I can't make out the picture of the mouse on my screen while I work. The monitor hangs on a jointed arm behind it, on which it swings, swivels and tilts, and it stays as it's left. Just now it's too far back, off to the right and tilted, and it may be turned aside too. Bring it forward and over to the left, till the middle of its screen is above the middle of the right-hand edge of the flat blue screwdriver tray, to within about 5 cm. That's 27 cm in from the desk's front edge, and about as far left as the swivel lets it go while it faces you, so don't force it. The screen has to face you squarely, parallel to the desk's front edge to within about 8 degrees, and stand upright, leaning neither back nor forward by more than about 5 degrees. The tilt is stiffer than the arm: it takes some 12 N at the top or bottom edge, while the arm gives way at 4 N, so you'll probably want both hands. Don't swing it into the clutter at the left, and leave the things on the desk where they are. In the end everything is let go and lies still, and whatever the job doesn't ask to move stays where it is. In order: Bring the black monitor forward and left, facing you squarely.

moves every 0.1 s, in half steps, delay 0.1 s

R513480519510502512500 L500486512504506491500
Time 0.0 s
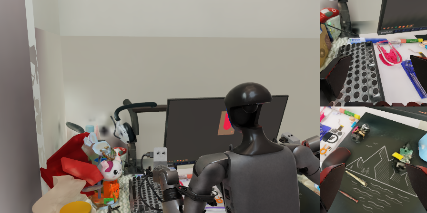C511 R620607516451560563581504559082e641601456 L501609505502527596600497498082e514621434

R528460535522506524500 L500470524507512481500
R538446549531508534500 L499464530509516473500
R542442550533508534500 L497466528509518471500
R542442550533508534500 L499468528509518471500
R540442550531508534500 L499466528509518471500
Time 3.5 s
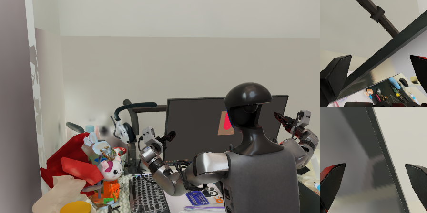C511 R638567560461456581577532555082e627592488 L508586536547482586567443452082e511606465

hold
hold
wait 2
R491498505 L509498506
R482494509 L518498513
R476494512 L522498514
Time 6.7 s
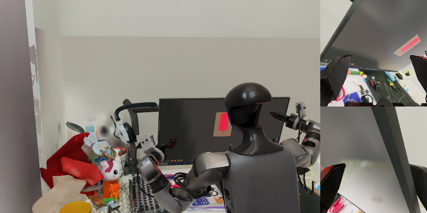C511 R626563549431476569563527573082e633588485 L507585508542483589570443456082e511615453

R506506503 L500504500
R504506503
R502504500
hold
hold
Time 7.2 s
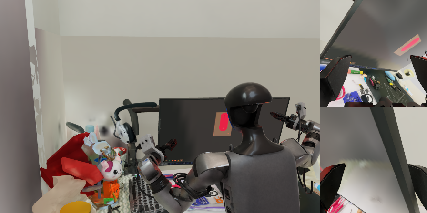C511 R627564550432477570564528571082e633589485 L507585508542484589569443456082e511615452

hold
hold
L485502526507506507500
L473504552512510512500
L469506560514510515500
L474506566516512515500
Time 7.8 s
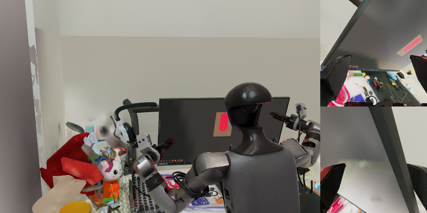C511 R627564550433477570564528571082e633589485 L504586513546482587570447452082e508613451

L473502570517512519500
L475504563515510517500
L492506559513510517500
L502502555511508516500
L507498552511508516500
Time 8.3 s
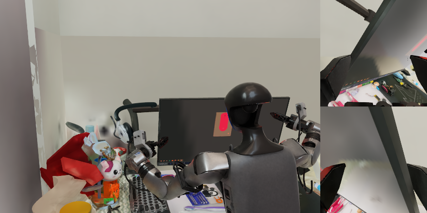C511 R627564550433477570565528571082e633589485 L500586527557478579569461439082e503604458

L505498540510506514500
L507498528506502509500
L511496520
L514488515
L514484515
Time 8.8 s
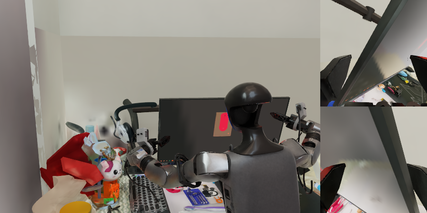C511 R627564550433477570565528571082e633589485 L503587535561479576569467436082e504598465

L512482514
L512480514
L512482512
L508486510
L505484507
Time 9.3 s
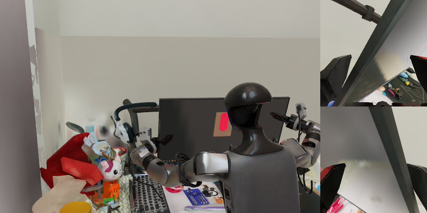C511 R627564550433477570565528571082e633589485 L505587537561479576569467436082e505598466

L503482505
L502484502
L500486502
L500486502
L500486502
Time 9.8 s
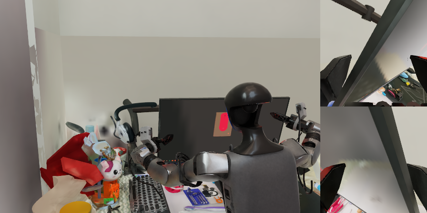C511 R627564550433477570565528571082e633589485 L506586538561479576569467436082e505598467

L500488500
L500492500
L500494500
hold
hold
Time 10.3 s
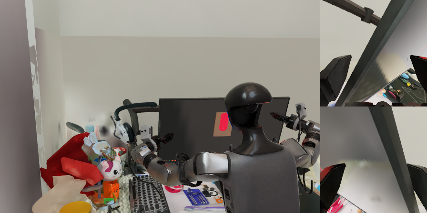C511 R627564550433477570565528571082e633588485 L506585538561478576570469435082e506598467

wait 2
R499500504496500499500 L508496510
R497500508494500497500 L519494520500498500500
R497500508494500497500 L523498520
R497496508 L522502514
R489496506500496500500 L521500508500502500500
R481494505500492502500 L523502506498506498500
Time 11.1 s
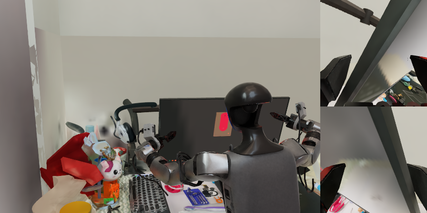C511 R627564550432479570564529571082e633587485 L509583541560477577570469436082e507598468

R469494501499484504500 L525512494496510497500
R460494497497476504500 L527522484492512497500
R457494488497474504500 L522518465495510495500
R455494478499474504500 L517512452495508493500
R451494465504472503500 L512510433495504493500
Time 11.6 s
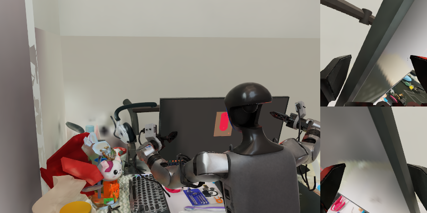C511 R627564550430481569562530572082e634586485 L510583538559477578572471437082e508602465

R448492458503470505500 L508508422495502493500
R443490453503470505500 L503506413495500495500
R441490453503470507500e504522487 L501506413495500495500
R446490460503472507500e504516491 L504506432497502495500
R444490462503470507500 L502504431497502495500
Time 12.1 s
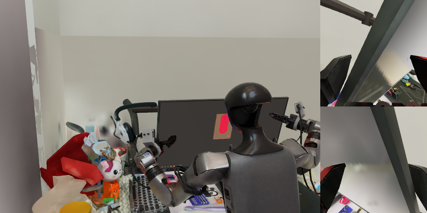C511 R623564544425481563557529576082e635589483 L507583523553477582576470442082e507611455

R440490459503470505500 L499502427497500495500
R442490461503472505500 L501504435497502495500
R442490461503472505500 L498502441499502496500
R442490463501472504500 L494502440499500496500
R443490466501474504500 L492502444500500498500
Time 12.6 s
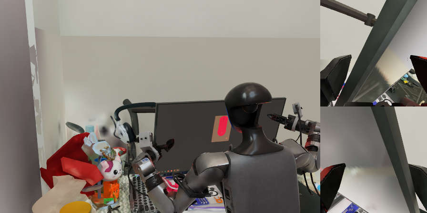C511 R618564540421481558552529580082e635592481 L504583511548478585579469447082e507615447

R447492468501476504500 L492500452500498498500
R456492476501480504500 L495500471
R463492481501482504500 L496500479500500500500
R470494485502486502500 L493502495498498500500
R473494489502488502500 L487506504
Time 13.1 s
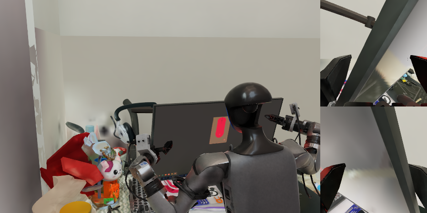C511 R614564537419481555549529582082e634594481 L502582503546476585580470448082e507615442

R477494490502492502500 L479508515496496499500
R479496490500496502500 L473512524494496499500
R477498490500502502500 L469514535494500501500
R477498490500506502500 L463514548494498501500
R472498489500508502500 L459514560494500501500
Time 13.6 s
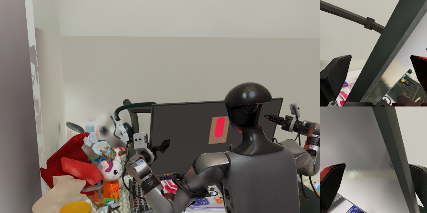C511 R613564535421481559553529580082e633596480 L499581507551476583577470444082e504612445

R470498487498508500500 L460516566494504501500
R468500488498506500500e483518503 L463516562494506501500
R467500490498504500500 L466516557494504499500
R467498490500502500500 L469516547494502499500
R469498490 L471514539494500499500
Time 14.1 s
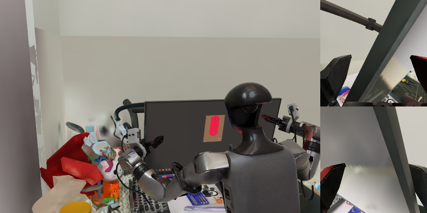C511 R610564534429481568561530573082e630599481 L494581519558475578571470437082e499603453

R473494493494494499500 L480514523486496498500
R474490497488490498500 L486514510478494496500
R477490502484490499500e510472514 L492512501474496495500
R479490504482492499500e512468512 L496510497475498493500
R479488504482490499500 L496510497474498495500
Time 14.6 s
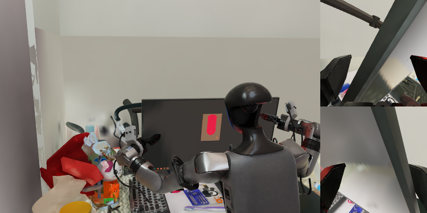C511 R609563534429488570563534570082e630597483 L492582521558482580571463440082e498598455

R481488507482492499500 L498508498476498496500
R482490509484492501500 L498506498476500498500
R482488509484492501500 L498506498476500498500
R482488509484492501500 L498506498476498496500
R482488509484492501500 L496506497476498496500
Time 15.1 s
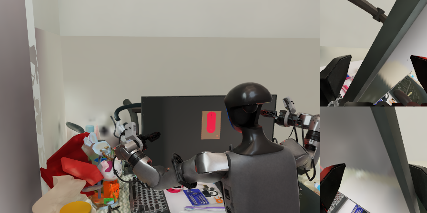C511 R609561536429501571564543564082e634590484 L492581520558494581570452447082e495594455

R483490505489492502500 L496508499482498497500
R483492503495492503500 L496510501490498498500
R484496497503492505500 L500508498502500500500
R485498493507492505500 L505504497510504502500
R485496493507494505500e508512487 L503504496508504501500
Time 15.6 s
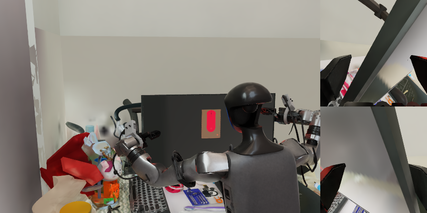C511 R609561537429504571564545562082e635586484 L492581520558498581570450449082e495592455

R487498494503492505500e508506489
R487498494501492504500 L498504498
R487498494502492502500 L498504498
R487498494500492502500 L498504498
R487498494500492502500 L498504498
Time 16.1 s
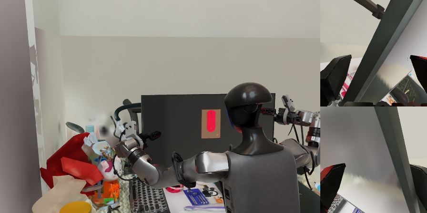C511 R609561537430502571564544562082e636588482 L493581520559496581569451447082e495593455

R487498494500490502500
R487498494500490502500
R487498494501492504500
R489498494501492504500
R489498494501492504500
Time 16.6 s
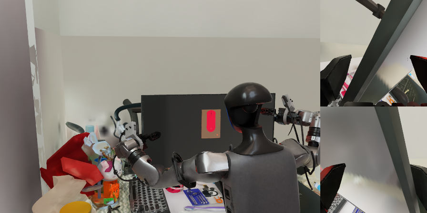C511 R608561537430502571564544562082e636587482 L493581520559496581569451447082e495593455

R489498494499492504500
R489498494499492504500
R489500494510492492500 L498500500509500516500
R491500496520492481500 L498500498517498529500
R492500497527492472500 L498500500523498541500
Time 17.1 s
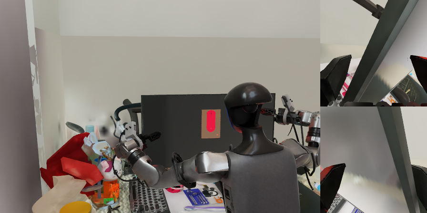C511 R608561537429503570565541565082e637588481 L492581519559495580571455445082e495594454

R498496500527494472500 L500498500525498543500
R502494502529498473500e521490473 L500498502527500543500
R507494505529500473500 L500502500525500543500
R507494505532500471500 L500502500525500545500
R509492506532500471500 L500504500523498545500
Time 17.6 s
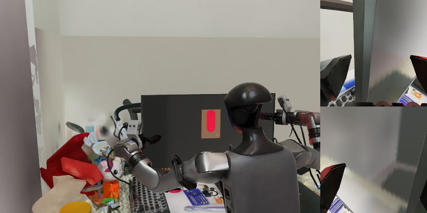C511 R606562537426505567567509574082e641586475 L492580519560498580580493440082e495596453

R509494506532502471500 L502504502525498545500
R511494506530502471500 L502504502525498543500
R511492506530502471500 L500502500525500543500e496498489
R511494506530502471500 L498502500525500543500e494496489
R511494506532502471500 L500500500525500541500
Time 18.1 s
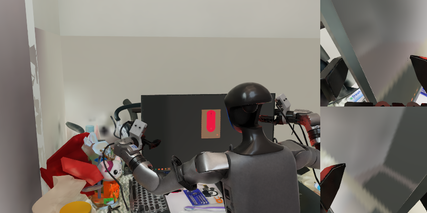C511 R607562537426507567564479574082e643586473 L491581518560503580576530442082e495597452

R513496504532502469500 L502500502525500541500
R506496503522500480500 L503502505515500529500
R499496504515502486500 L509508508505502515500
R495494505510502492500 L513506506501504506500
R497490504510502490500 L511504506
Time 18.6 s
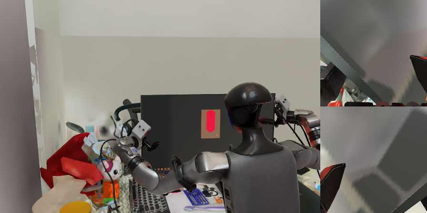C511 R607562537424507565559465573082e643586472 L492581519559503581570548447082e495597451

R495490503512502490500 L509502506501502504500
R497490504516506489500 L507504505507500507500e497498493
R502490502522508490500 L503504505510498510500e497500493
R502492500526508488500 L504504503514500511500
R502492500526508488500 L504504503515500509500
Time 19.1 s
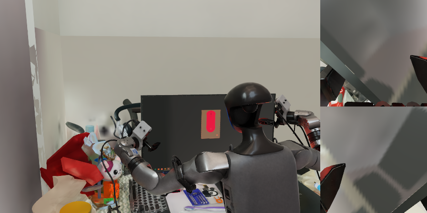C511 R607562537424505565559463572082e643587472 L492581520558502581569551449082e495597450

R502490502522508490500 L504502501511500508500
R501488506518508489500 L504500501507500507500
R505490507510508492500 L504500499502502502500
R507494507505508493500 L503502496498504500500
R507494507505508493500 L503502496
R507492507505508493500
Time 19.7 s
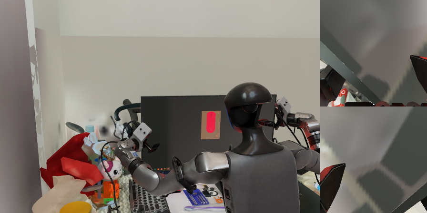C511 R607563536425502566560461570082e642590471 L492582520558499581569554451082e495597451

R505492507507506493500
R505492507507506493500
R505492507507506493500
R505492507507506493500
R505492507507508493500
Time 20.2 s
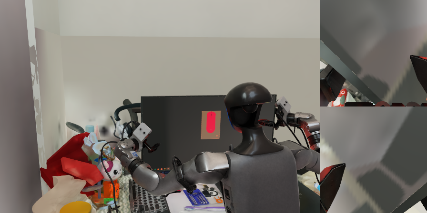C511 R607563536425502566560461570082e643590471 L492582520559499581569553451082e495597451

R505492507507508493500
R505492507507506493500
R505492507507506493500
R505492507507506493500
R505492507507508493500
R505492507507508493500
R517494505505504497500 L487502496
R530498503500500500500 L472504489498500498500
R550494482500504500500 L455500468498496498500
R563492464498508502500 L446494452501488496500
R556482461502510502500 L455488455503488496500
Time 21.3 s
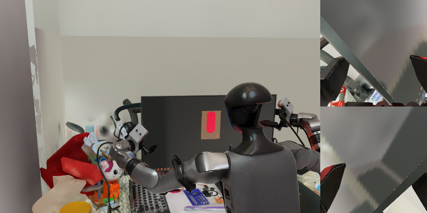C511 R611564535425505566559461570082e643589469 L488583515560502580567552448082e494596450

R540474458506510503500 L473482459505488497500
R530474459504512503500 L485478461504486499500
R523478459502512502500 L488476463504484499500e491498437
R520480467502512502500 L491470472506486499500e493492448
R519484473502510502500 L492472478507490497500
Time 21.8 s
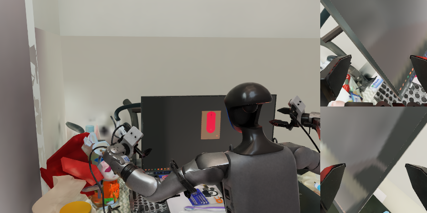C511 R617561526430504571564460566082e646590463 L483582505554503584571552452082e493597439

R518488479502508502500 L493478484507490497500
R517490483502508502500 L488480486505490497500
R515492484502508502500 L488482488504490499500
R515492486500508502500 L486484487504490499500
R515494486500508502500 L486486485502488498500
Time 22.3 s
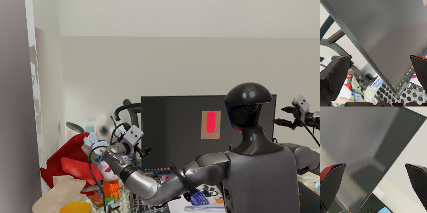C511 R619559522433503574567460563082e646591460 L484580501552501585572552455082e492596434

R514494488500506502500 L488486490502490498500
R513496494 L489488494502492498500
R513498498 L488488500504492499500
R510500500 L488492500502492498500
R512500500 L487494502502492498500
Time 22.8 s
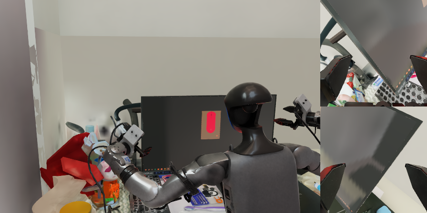C511 R619558520434503575568459561082e646591459 L483578500550501586573553457082e492596431

R510500500 L487496502500492498500
R510500500 L492496501
R510500502 L494498499
R506500501
hold
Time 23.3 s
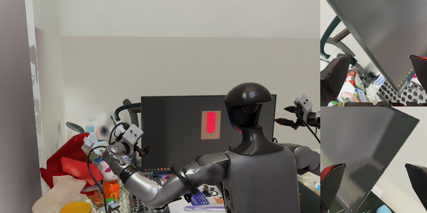C511 R621558520435503576569460561082e646591459 L482578500548500588575552459082e492596431

hold
hold
hold
hold
hold
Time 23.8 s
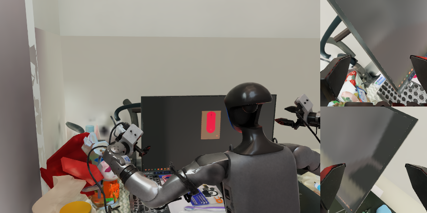C511 R621558520435503576569460561082e646591459 L482578500547500588575552460082e492596431

hold
hold
hold
hold
hold
